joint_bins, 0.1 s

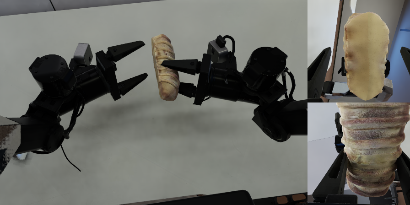R joints 31 106 -36 -67 40 98, 313 -26 172, 34 94 -7, -21 0 -98, 60. L joints -29 110 -43 -62 -36 -96, 353 26 163, 41 -91 -8, 20 0 98, 96. Camera 67 30 660, 36 -4 -93, -12 -99 0

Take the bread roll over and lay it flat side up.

128 128 128 128 128 128 49 121 132 120 131 135 128 255
